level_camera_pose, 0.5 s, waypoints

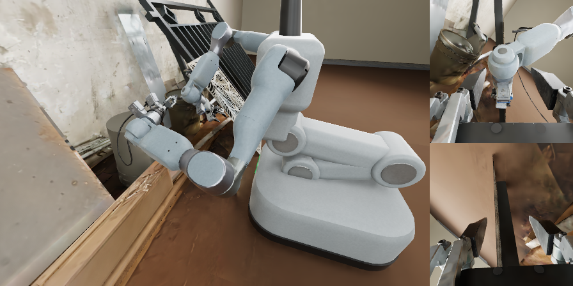R 52 570 1163, 63 69 37, -77 61 18, 59. L -199 332 887, 21 -4 98, 75 -64 -19, 59. Camera 860, 0 55 84, 100 0 0
R513643541563569537423561518059 L450583472521496598575436481059

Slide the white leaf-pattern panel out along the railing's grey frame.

R519640553564561547425564518060 L450583472521496598575436481060
